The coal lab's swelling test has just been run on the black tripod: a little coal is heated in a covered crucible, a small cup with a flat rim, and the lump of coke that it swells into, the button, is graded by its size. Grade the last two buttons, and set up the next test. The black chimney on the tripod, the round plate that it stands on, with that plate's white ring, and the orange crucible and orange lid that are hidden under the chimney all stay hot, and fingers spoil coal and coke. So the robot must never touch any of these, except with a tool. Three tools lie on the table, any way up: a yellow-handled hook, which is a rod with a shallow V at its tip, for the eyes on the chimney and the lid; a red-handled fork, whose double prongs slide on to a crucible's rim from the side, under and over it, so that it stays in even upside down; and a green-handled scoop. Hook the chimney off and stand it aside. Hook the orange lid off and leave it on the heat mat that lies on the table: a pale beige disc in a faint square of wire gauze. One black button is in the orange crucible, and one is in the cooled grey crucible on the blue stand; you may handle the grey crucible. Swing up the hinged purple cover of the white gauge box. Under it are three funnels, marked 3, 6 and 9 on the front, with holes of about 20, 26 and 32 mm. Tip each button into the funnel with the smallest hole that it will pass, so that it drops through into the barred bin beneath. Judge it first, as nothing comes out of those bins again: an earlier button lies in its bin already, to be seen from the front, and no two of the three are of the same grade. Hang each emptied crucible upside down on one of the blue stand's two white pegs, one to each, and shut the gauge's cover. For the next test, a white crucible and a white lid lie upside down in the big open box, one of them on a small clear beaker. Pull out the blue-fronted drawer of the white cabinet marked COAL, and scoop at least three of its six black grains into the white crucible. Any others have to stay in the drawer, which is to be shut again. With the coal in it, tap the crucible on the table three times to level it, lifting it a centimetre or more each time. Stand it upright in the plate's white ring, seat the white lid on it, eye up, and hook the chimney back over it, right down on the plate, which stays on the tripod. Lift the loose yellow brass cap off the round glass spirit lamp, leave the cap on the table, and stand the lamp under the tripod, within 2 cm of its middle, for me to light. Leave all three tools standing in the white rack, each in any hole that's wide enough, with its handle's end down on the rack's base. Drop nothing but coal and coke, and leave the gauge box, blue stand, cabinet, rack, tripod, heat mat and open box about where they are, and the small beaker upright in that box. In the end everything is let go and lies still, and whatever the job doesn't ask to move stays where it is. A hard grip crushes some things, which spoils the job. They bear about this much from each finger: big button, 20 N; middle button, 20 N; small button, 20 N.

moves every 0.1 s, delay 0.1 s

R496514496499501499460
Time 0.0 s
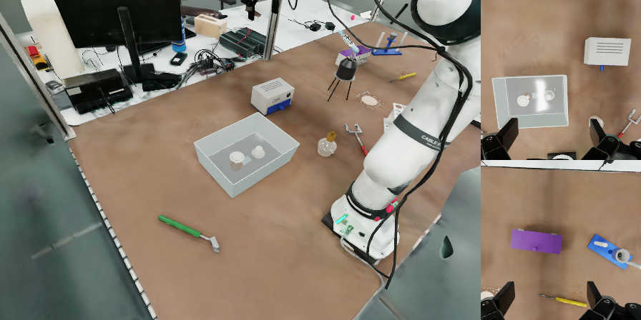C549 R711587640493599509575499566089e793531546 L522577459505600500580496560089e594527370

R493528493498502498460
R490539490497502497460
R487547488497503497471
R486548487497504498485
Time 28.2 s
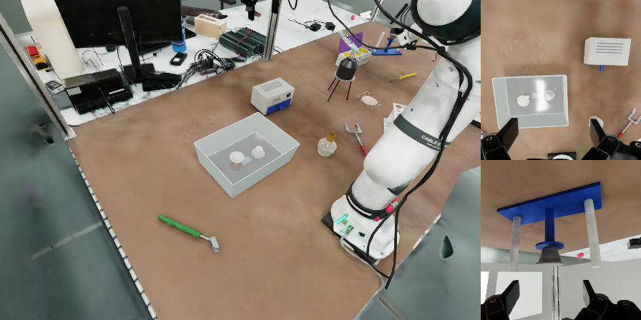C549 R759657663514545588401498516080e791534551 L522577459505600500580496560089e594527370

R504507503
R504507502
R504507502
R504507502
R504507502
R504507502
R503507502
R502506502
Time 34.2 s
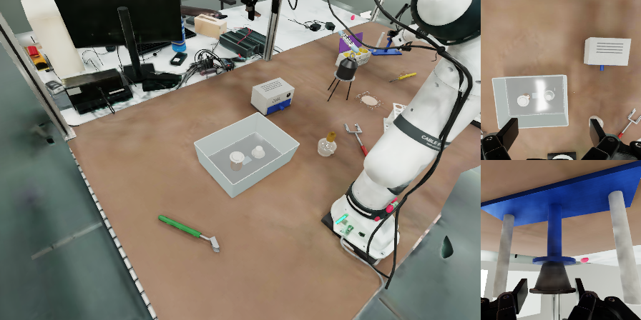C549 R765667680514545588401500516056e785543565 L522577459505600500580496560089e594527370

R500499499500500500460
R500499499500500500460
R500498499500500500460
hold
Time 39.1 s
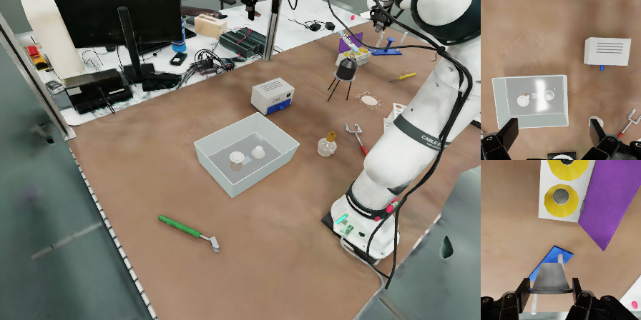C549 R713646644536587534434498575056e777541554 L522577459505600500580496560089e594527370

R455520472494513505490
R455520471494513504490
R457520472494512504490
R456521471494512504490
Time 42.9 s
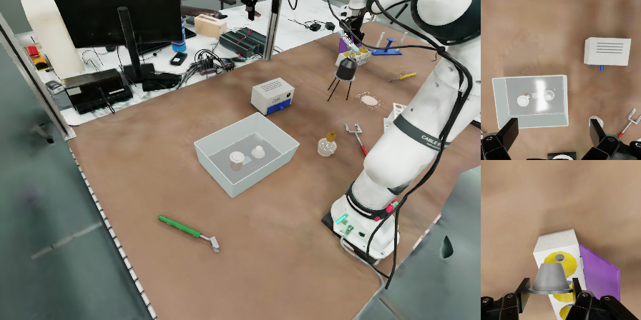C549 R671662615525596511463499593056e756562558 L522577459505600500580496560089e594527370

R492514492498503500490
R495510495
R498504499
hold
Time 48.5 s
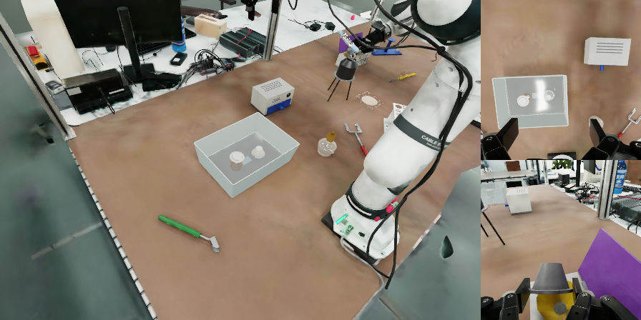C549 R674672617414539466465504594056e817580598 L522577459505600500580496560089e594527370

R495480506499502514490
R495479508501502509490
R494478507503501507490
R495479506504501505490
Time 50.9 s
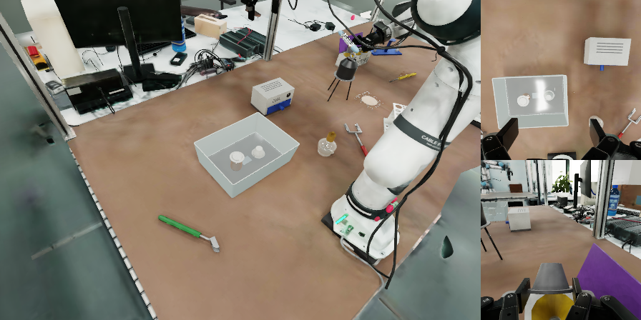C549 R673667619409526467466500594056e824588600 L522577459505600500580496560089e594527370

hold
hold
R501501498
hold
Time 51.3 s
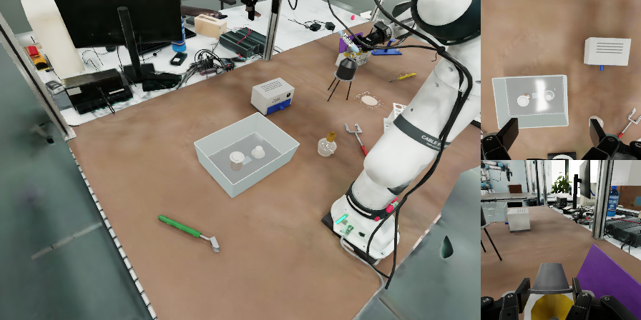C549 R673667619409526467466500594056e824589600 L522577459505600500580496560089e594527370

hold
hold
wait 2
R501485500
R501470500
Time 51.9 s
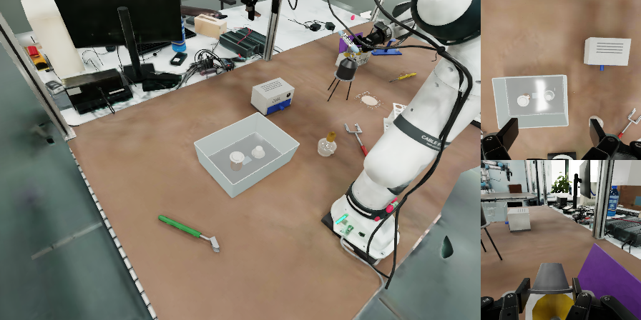C549 R673667619409526467466500594056e825588600 L522577459505600500580496560089e594527370

R513465506501497494490
R527468510501493488490
R532479509500492485490
R541489512502490481490
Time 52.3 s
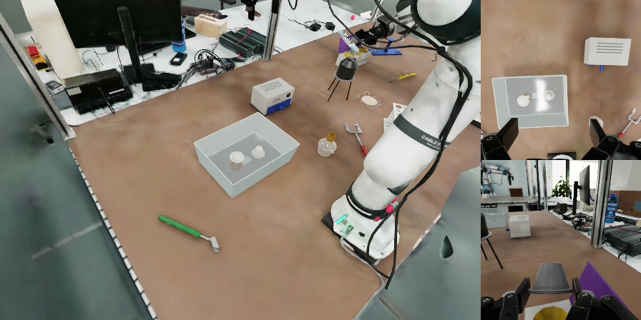C549 R675657621409525466465499594056e826584598 L522577459505600500580496560089e594527370

R546498515503488477490
R544504515502489478490
R545504520502489478490
R545503523502489478490
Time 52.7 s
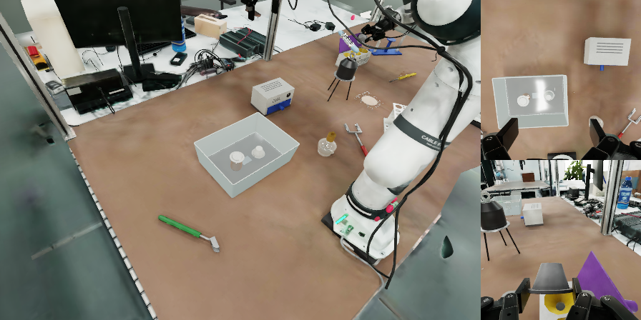C549 R686655623417537458456504590056e826571593 L522577459505600500580496560089e594527370

R546502524503489478490
R546501527503490479490
R546500528503492480490
R547499528503493481490
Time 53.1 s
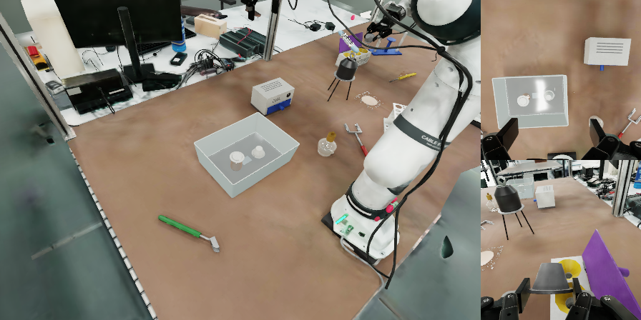C549 R701655630429549450448510585056e825564590 L522577459505600500580496560089e594527370

R537499523502494484490
R538498523502496485490
R539498525502496486490
R545499527502497487490
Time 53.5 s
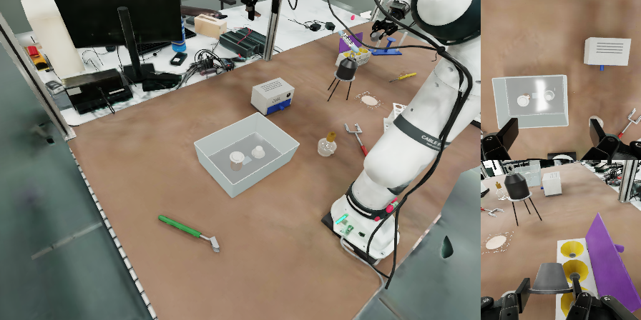C549 R710655634434554448445513582056e825562589 L522577459505600500580496560089e594527370

R538498524502498488490
R540497525502499490490
R543496525502500492490
R549495527502500493490
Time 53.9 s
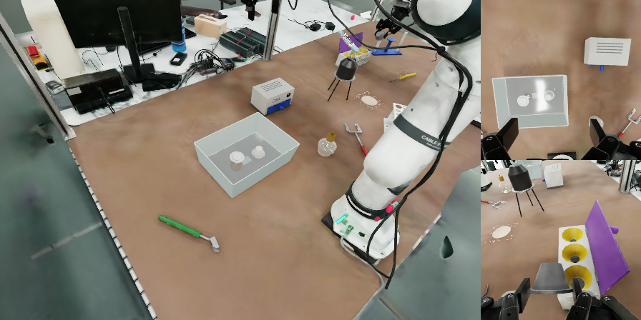C549 R721656641437557448445515582056e827562588 L522577459505600500580496560089e594527370

R543495523502500493490
R545495524502501496490
R545495525502502498490
R548495527502502500490
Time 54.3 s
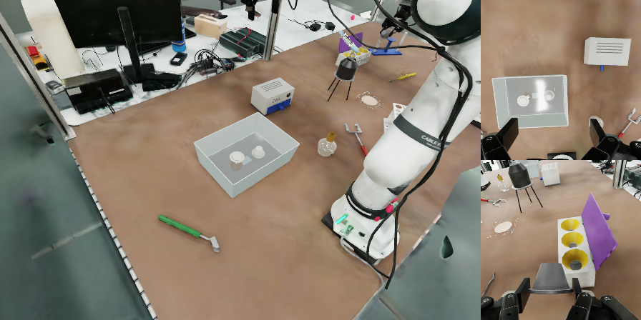C549 R730655646435557450448515584056e830562588 L522577459505600500580496560089e594527370

R540495522
R540494523500504503490
R538493525499506506490
R540493528499508509490
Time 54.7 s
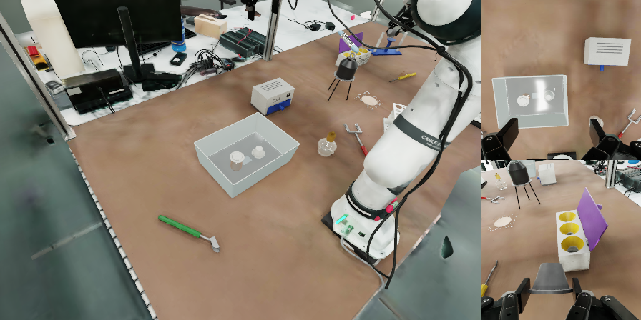C549 R742655652432556453451512586056e836563586 L522577459505600500580496560089e594527370

R532494523498506507490
R533494524498508510490
R533494526498509512490
R529494525498509512490
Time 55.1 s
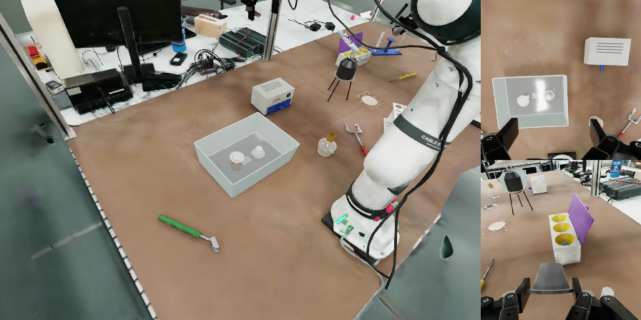C549 R752654658423549460458507590056e843565585 L522577459505600500580496560089e594527370

R533494527498511514490
R535493529498512517490
R536492530497514519490
R537492531497515521490
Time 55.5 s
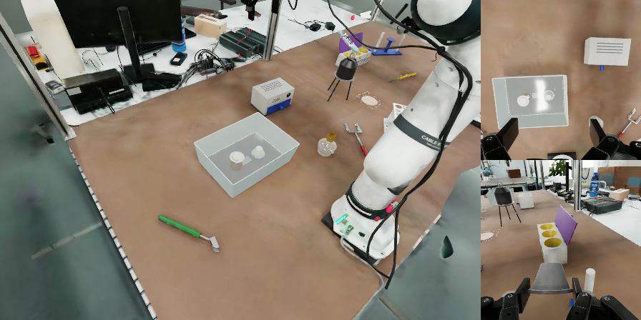C549 R762654665412536470469502595056e851570584 L522577459505600500580496560089e594527370

R535492530497515522490
R533491529498515523490
R531491529498515523490
R529491528498514522490
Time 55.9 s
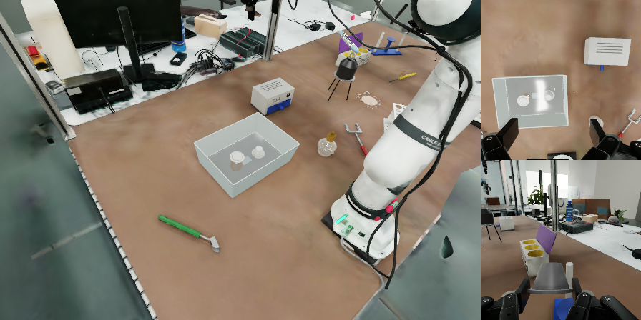C549 R774653673401513488488499599056e862579581 L522577459505600500580496560089e594527370

R521492521498509517490
R518495519499508515490
R515497517499507513490
R514499516499506511490
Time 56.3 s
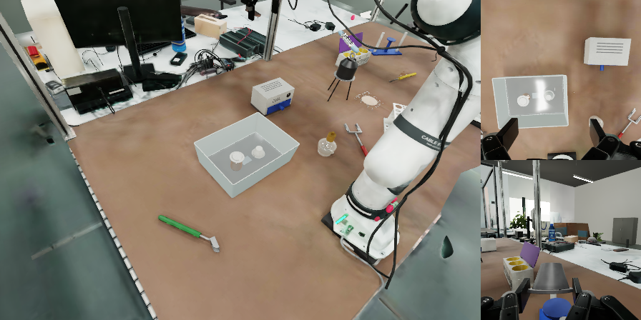C549 R780653678400497499499499600056e868587579 L522577459505600500580496560089e594527370

R512500513499505509490
R509502509499502507490
R505503506500500504490
R503505504
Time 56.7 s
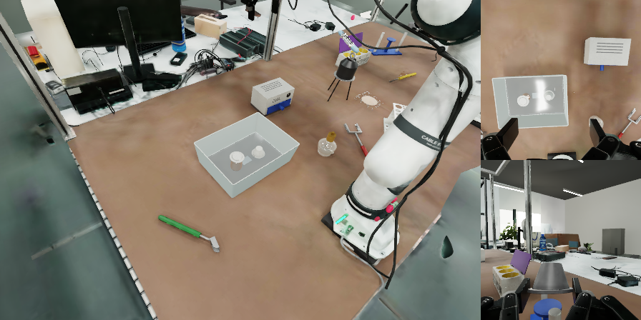C549 R784654681401489506506500600056e870593579 L522577459505600500580496560089e594527370

R502506504
R501508503
R501509502500498500490
R500508501
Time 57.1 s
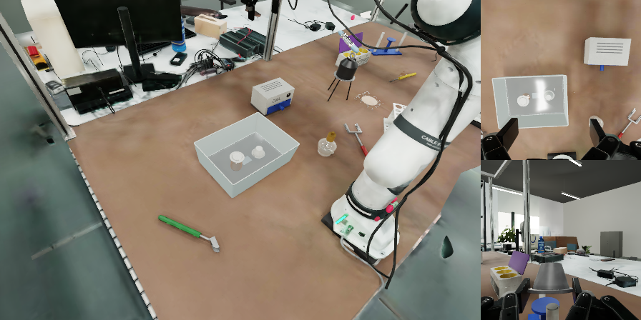C549 R784655682401487507507499600056e871595579 L522577459505600500580496560089e594527370

R500506501
R500505501
R500504501499497499490
R500503500499497499490
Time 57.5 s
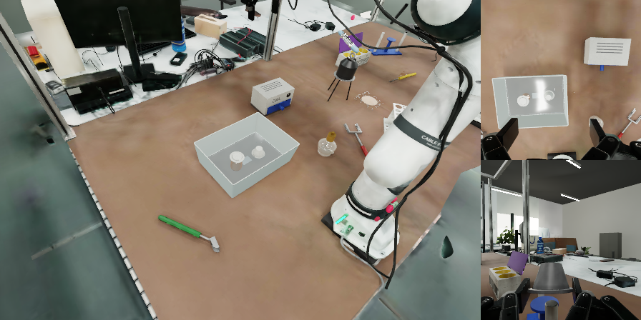C549 R784656682401486507507499600056e871597579 L522577459505600500580496560089e594527370

R500503500499497499490
R500503500499497499490
R500503500499497499490
R500503500499497499490
R500504500499497498490
R499505501499498498490
R499504501
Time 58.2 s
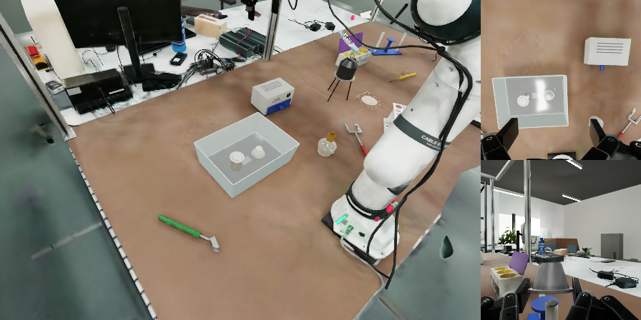C549 R785656682401486506506499600056e870597579 L522577459505600500580496560089e594527370

R499502500
hold
hold
hold
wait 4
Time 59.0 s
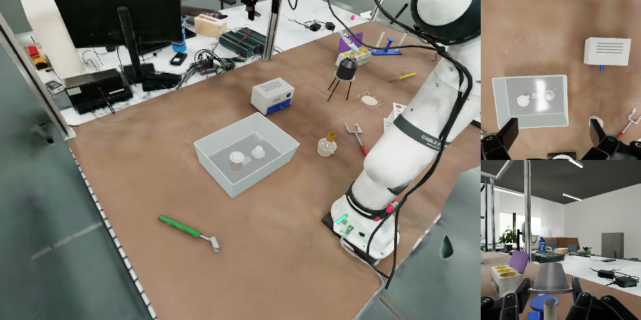C549 R784657682401486506506499600056e870597580 L522577459505600500580496560089e594527370

hold
R500505499
R500510498
R500514498
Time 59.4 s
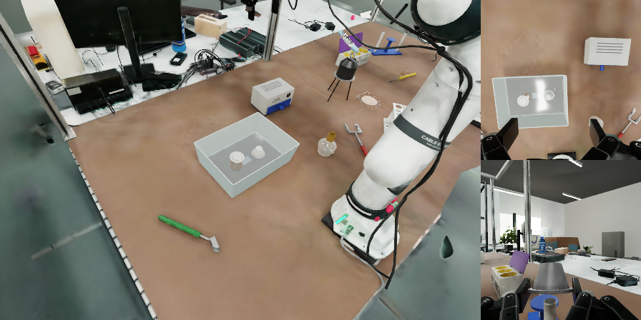C549 R784657682401487506506500600056e869597580 L522577459505600500580496560089e594527370

R500516499
R500512500
R500512500
R500512500
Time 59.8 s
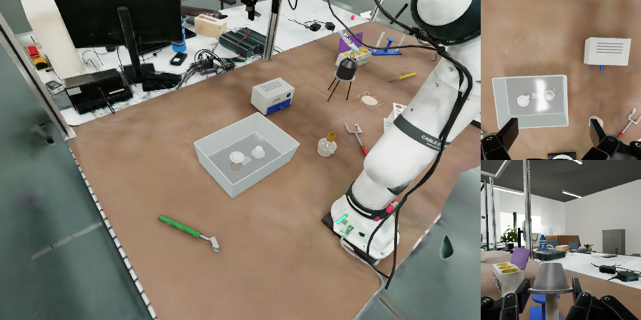C549 R784661682401488505505501600056e869598581 L522577459505600500580496560089e594527370

R500511500
R500511500
R500510500
R500510500
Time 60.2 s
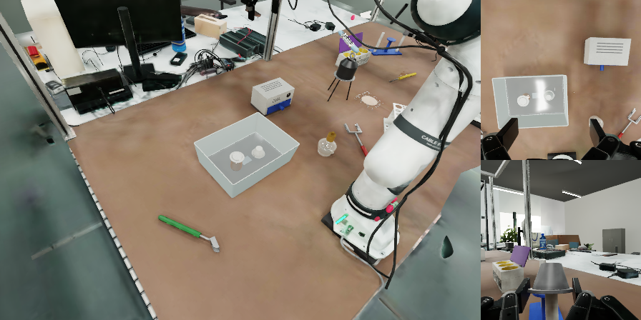C549 R784663682401488505505502600056e868600582 L522577459505600500580496560089e594527370

R500510499
R500508499
R500505499
R500503500503500501490
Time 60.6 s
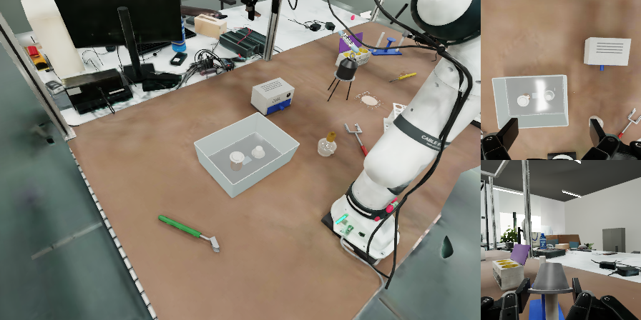C549 R784665682401488505505502600056e868602582 L522577459505600500580496560089e594527370

R500503500503500500490
R500503500503500500490
R500503499
R500503499
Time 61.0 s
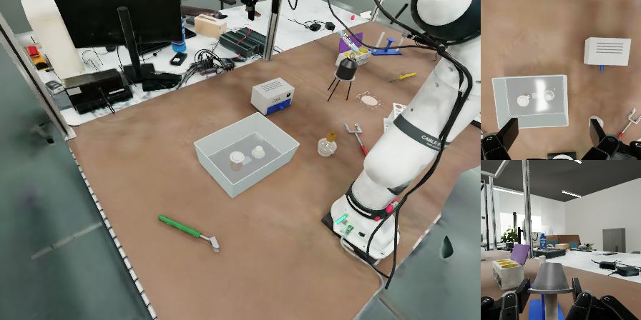C549 R784665682401488505505502600056e868602582 L522577459505600500580496560089e594527370

R500503499
R500503499
R500503499
R500503499
R500502499
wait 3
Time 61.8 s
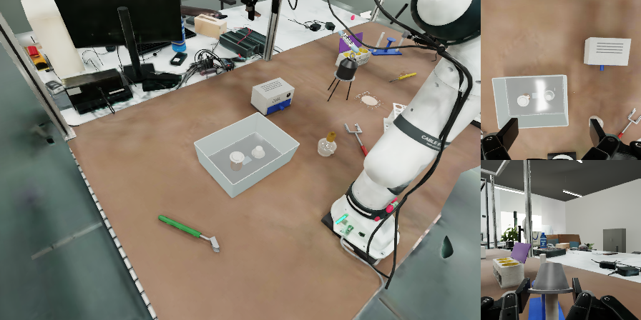C549 R784666682401488505505501600056e868602582 L522577459505600500580496560089e594527370

hold
hold
hold
R500499500500500501524 L513504507499499502500
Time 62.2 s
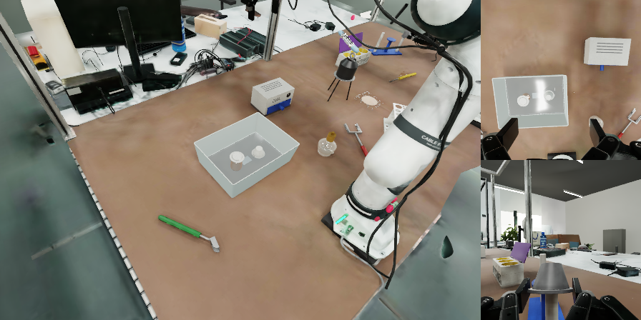C549 R784666682401488505505500600056e868603582 L522577459505600500580496560089e594527371

R500499500500500501524 L525507513498497505500
R500499500500500501524 L537511519497496507500
R500499500500500501517 L532511515498496508500
R500498500500500500506 L533511512498497509500
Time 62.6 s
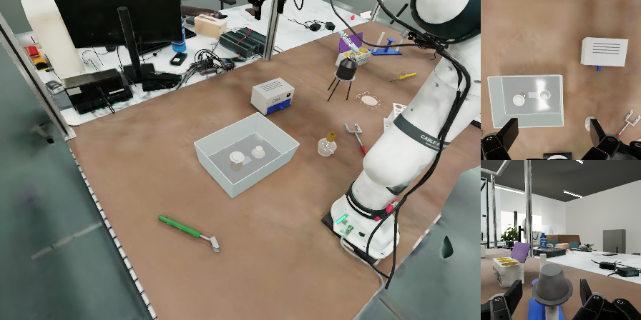C549 R784666682401488505505500600077e868603582 L528579464504600498579498562089e595526371

L533511510498496510500
L536512510498496511500
L528509507498496509500
L530510508499498509500
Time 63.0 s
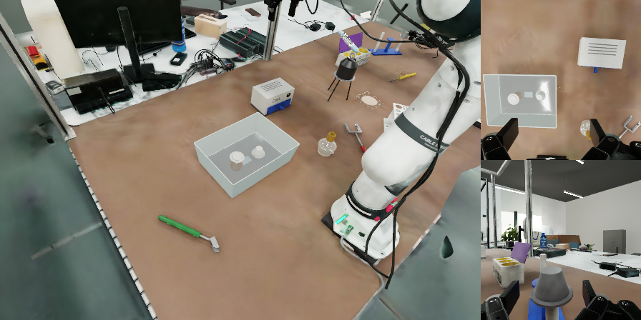C549 R784666682401488505505500600080e868603582 L539582470497600496577505564089e599526370

L530510509499498509500
L534512512499498510500
L528510508499499508500
R508501500 L530510509499500508500
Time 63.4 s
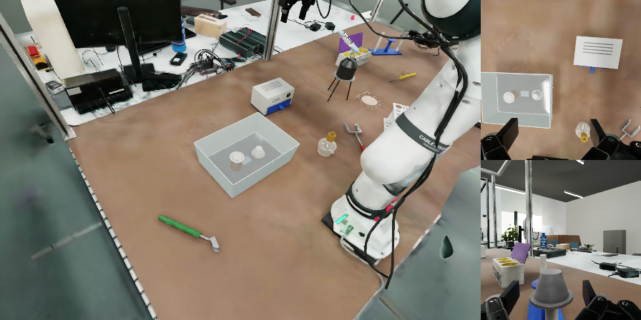C549 R784666682401487504505500600080e868603582 L549585474491599494576510565089e602525370

R515502500 L530509510499501509500
R521502499 L534510512499502509500
R518502499 L527508509500502508500
R519504498 L528509511500503508500
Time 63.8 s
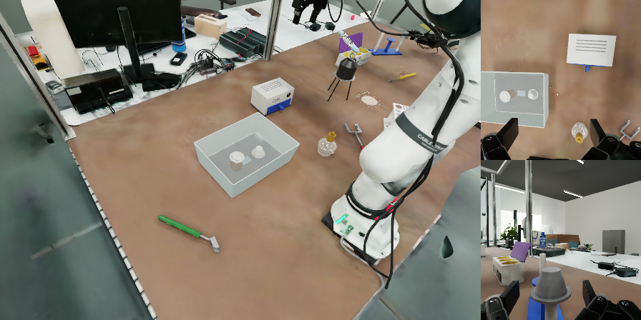C549 R788666682401488505505498600080e869603581 L561588479486599492576516563089e604525370

R519505498 L528510512500504508500
R520506498 L533511514500505508500
R516505499 L526510512500504507500
R515506492499499498460 L527511514501506507500
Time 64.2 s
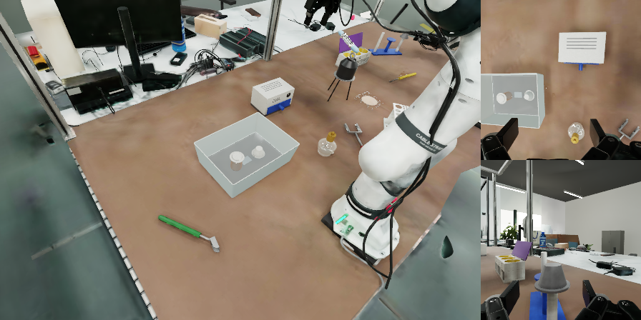C549 R794667681401488505506498600080e870603580 L572590483480598493579520558089e606525371

R513506485499498494460 L528512516501507506500
R514506478500497491460 L533514519501509507500
R510503479500497492473 L525512516501507506500
R505502472501496489488 L528512517501508506500
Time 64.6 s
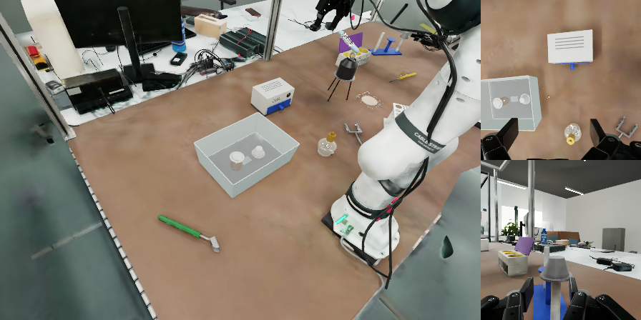C549 R798668680400491504505497600043e872603579 L581592486477597495582523553089e607526371

R500502465503496485500 L529512518501509505500
R496504459504495482500 L533513521502511505500
R496504464503496484500 L526511517502509505500
R496504460503496482500 L528512518502511505500
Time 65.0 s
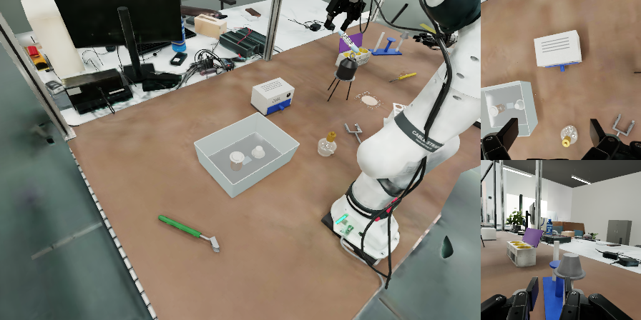C549 R798668673400500501501493600036e873595576 L591595491474596498586525544089e608526373

R496506458503497481500 L530512518503513505500
R496507454504497479500 L534513520503515505500
R495507449505496477500 L538514521503518505500
R494506446505496476500 L540515521504521505500
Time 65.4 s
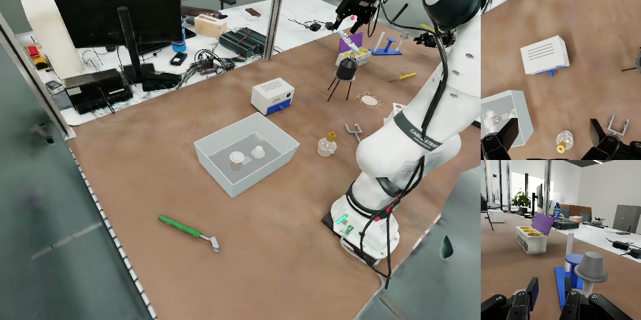C549 R795669664402517497495488599036e872580572 L603598496471596504591526533089e610526374

R494504450504496478500 L534513519503519504500
R492504448504496476500 L534513519504521504500
R490504446505496475500 L534512519504522504500
R493504453505497478500 L527510516504519503500
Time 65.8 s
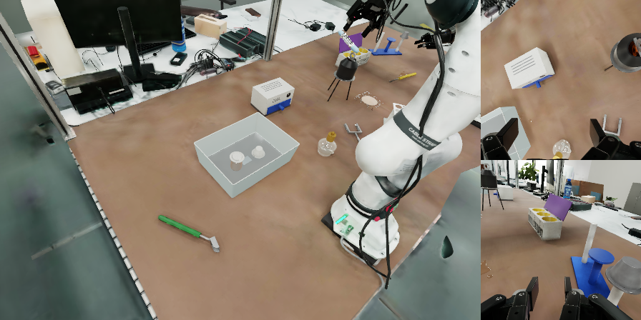C549 R791670652407536494488485598036e867565567 L616601501471595514595527516089e611526375

R492504451505496477500 L528511515504519503500
R492504450505497475500 L530511516505521503500
R495504457504498479500 L525509514505518503500
R492503455504498477500 L528510514505519503500
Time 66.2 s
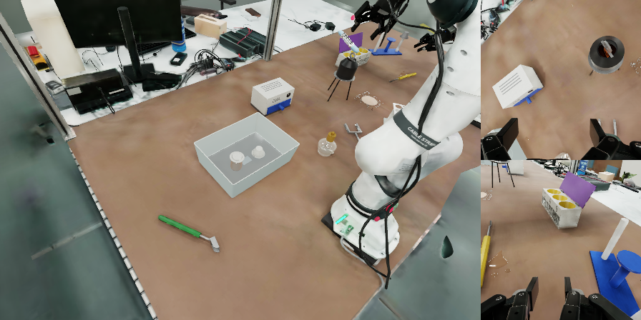C549 R786671641416554492480483597036e858551561 L626604505473594523596528499089e612527375

R492503454504498477500 L529510514505520503500
R494502461504499479500 L525508513505518503500
R493502459505499478500 L527509513505519503500
R493502458505499476500 L530510514505520503500
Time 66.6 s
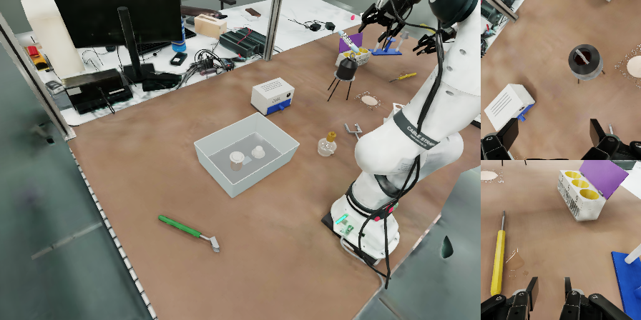C549 R780672630427568490472484595036e845540556 L634606508477592531594529484089e613527375

R495502463505500478500 L527509513505518503500
R495503461505499476500 L517508509503513503500
R495504461505499475500e392469449 L508505506502508502500
R497504467505499476500e392477448 L501503504501505502500
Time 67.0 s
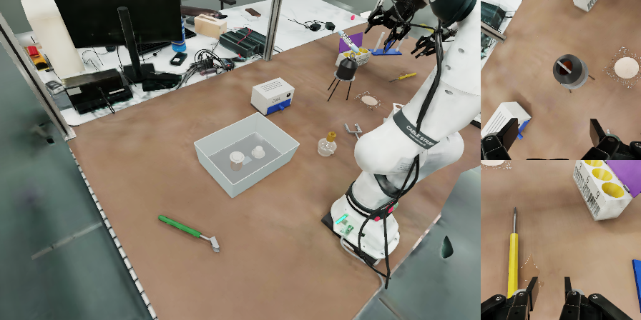C549 R773672620438578490467486594036e830532549 L641608510480591536591530473089e614527375

R494503469507499475500 L499502504501503501500
R490501471508498474500 L499502503501502501500
R493502473507499475500 L499502503
R490501473507499474500e404513419 L499502503
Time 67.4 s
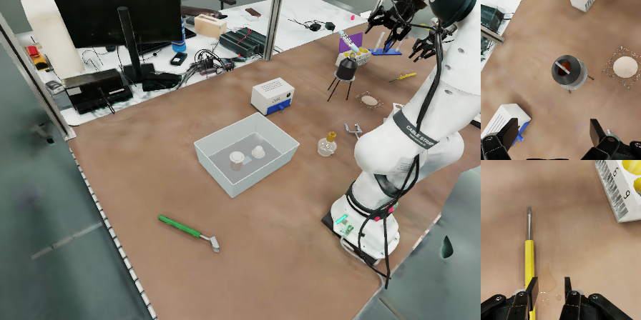C549 R766674609453588490461490591036e806527537 L641608511481591537591531472089e614527375

R486498475506500476500 L499502503
R482496478507501479500 L499502503
R487495487506502484500 L499502503
R490494491506502487500 L498502503
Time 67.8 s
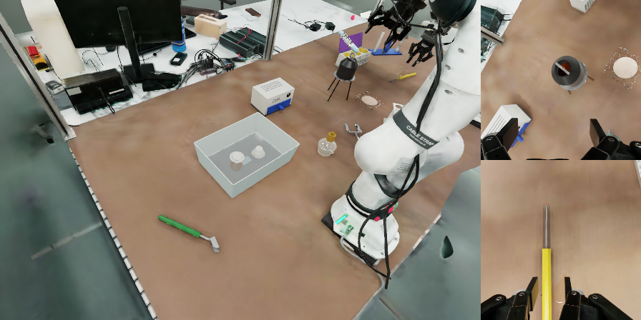C549 R760676599474596490454497589036e786529521 L642608511481591537591531471089e614527375

R491494494505503490500 L498501502
R491493495505503491500 L498500501
R490493495504503492500 L498500501
R490493497504502493500 L498500501
